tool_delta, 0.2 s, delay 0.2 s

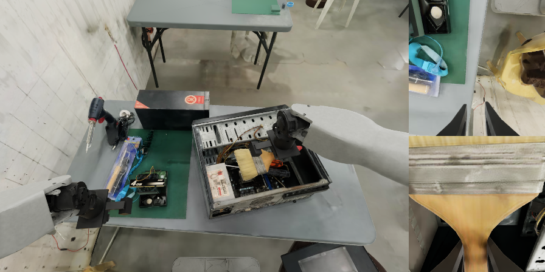R 248 625 316, 10 99 3, -21 -1 98, 22. L -310 663 126, -1 100 0, 7 0 -100, 19. Base. Head 0 58. Camera 840, 0 85 53, 100 1 0

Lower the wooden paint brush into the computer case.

R506498549500500501484 L500500500500500500501 B500500500
